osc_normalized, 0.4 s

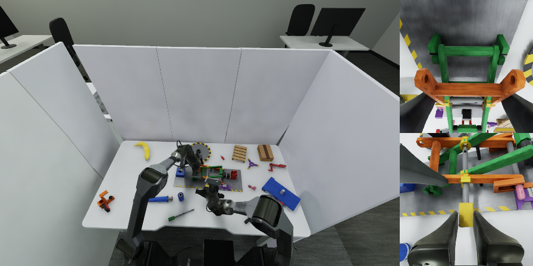R 301 1 55, 67 18 -72, -2 -97 -25, 19. L 413 41 64, -2 -41 -91, 100 -4 -1, 88. Camera -95 19 944, 68 4 -73, 5 -100 0

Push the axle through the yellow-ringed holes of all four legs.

[0.058, -0.006, -0.001, 0.000, 0.000, 0.000, 0.88, 0.000, 0.000, 0.000, 0.000, 0.000, 0.000, -0.53]
